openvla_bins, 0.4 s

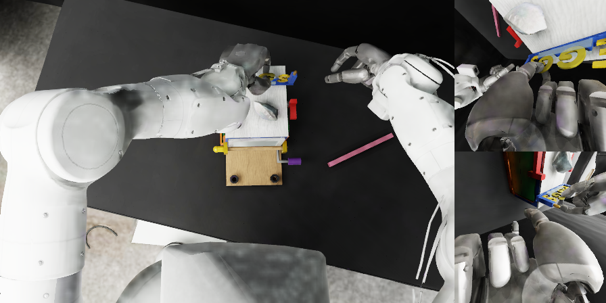R 247 -181 879, -58 18 80, -52 67 -53, 28, tips -46 -77 197, -43 -112 197, -24 -78 96, -5 -82 91, 16 -87 80. L 94 -176 861, 41 10 91, -14 -97 18, 1, tips -38 89 189, -40 97 189, -25 77 99, -5 79 94, 14 83 85. Camera 1012, 0 -15 -99

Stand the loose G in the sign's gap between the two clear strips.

128 128 128 128 128 128 83 128 128 128 128 128 128 128 128 128 128 128 128 128 128 128 128 129 131 128 128 128 0 128 128 128 128 128 128 128 128 128 128 128 128 128 128 128
